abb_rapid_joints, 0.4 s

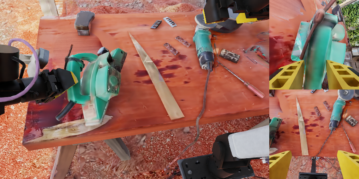R joints -5 76 96 -82 -4 -5, 281 -323 304, 47 3 -88, 2 -100 -2, 81. L joints -30 75 28 15 25 -47, 271 77 118, 46 -74 -48, -17 -61 77, 35. Camera -81 2 556, 56 -19 -80, -19 -98 10
T_ROB_R: MoveAbsJ [-5.1,76.2,96.0,-81.5,-4.2,-5.0], vmax, fine, tool0;
T_ROB_R: g_MoveTo 81.0;
T_ROB_L: MoveAbsJ [-29.8,74.8,27.8,15.0,24.6,-47.3], vmax, fine, tool0;
T_ROB_L: g_MoveTo 34.7;

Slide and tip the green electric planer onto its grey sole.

T_ROB_R: MoveAbsJ [6.4,80.8,93.6,-76.9,2.1,9.3], vmax, fine, tool0;
T_ROB_R: g_MoveTo 80.0;
T_ROB_L: MoveAbsJ [-36.6,76.1,34.4,-0.5,11.2,-42.1], vmax, fine, tool0;
T_ROB_L: g_MoveTo 0.0;
